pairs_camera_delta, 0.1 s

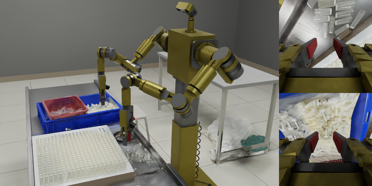R -252 62 2081, 0 94 34, 24 33 -91, 39. L -69 267 1689, 0 94 34, -38 32 -87, 43. Camera 894, 0 -94 -34

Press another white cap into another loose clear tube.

R: position x=+0 y=+13 z=+3 rotation rx=+0.0 ry=+0.0 rz=+0.1 grip=-21 | L: position x=+2 y=+10 z=+4 grip=-15
